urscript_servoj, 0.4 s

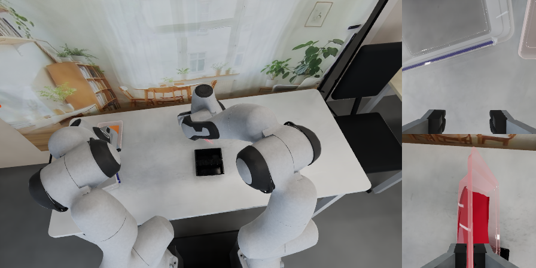R joints 4 11 16 -125 -5 148 59, 559 -18 237, 19 8 -98, 16 -99 -5, 6. L joints 38 21 -15 -127 -19 137 -6, 491 397 126, 0 -34 -94, 100 1 0, 41. Camera -131 20 1182, 55 -4 -83, -10 -99 -2
servoj([0.0711, 0.1999, 0.2722, -2.1884, -0.0838, 2.5873, 1.0329]) # right
rq_move(235) # right
servoj([0.6678, 0.3593, -0.2643, -2.2133, -0.3387, 2.3840, -0.1039]) # left
rq_move(120) # left

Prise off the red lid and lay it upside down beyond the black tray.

servoj([0.3222, 0.4724, 0.1038, -1.8544, -0.5684, 2.2848, 1.3843]) # right
rq_move(240) # right
rq_move(117) # left
